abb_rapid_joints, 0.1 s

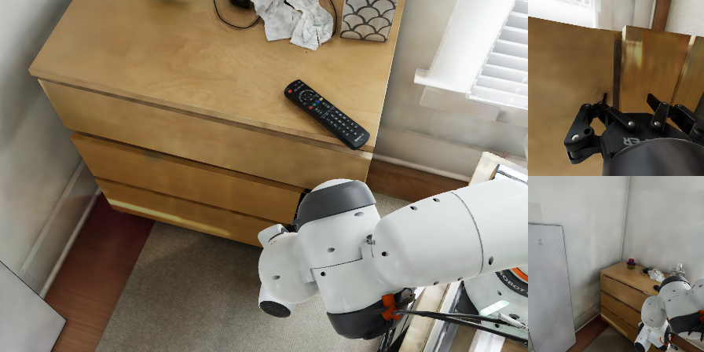R joints 45 93 -24 -96 -57 134 84, 436 -111 -280, 23 -91 -34, -8 33 -94, 88. Camera 207 504 963, 25 -44 -86, -87 -50 0
MoveAbsJ [44.8,92.8,-24.2,-95.9,-57.3,134.1,83.6], vmax, fine, tool0;
g_MoveTo 88.4;

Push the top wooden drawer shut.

MoveAbsJ [43.0,94.6,-21.7,-92.3,-59.2,131.6,84.6], vmax, fine, tool0;
